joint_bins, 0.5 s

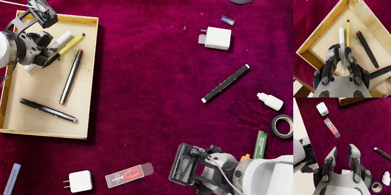R joints -82 -40 55 -128 -51 -20 52, 274 -60 107, 22 64 -73, 95 -32 0, 35. L joints 39 -60 -48 -49 53 -41 -38, 565 264 30, 36 -41 -84, -75 -66 0, 13. Camera 218 21 911, 24 0 -97, 0 -100 0

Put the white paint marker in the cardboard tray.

139 112 116 134 125 124 139 141 128 128 128 128 128 128 128 74
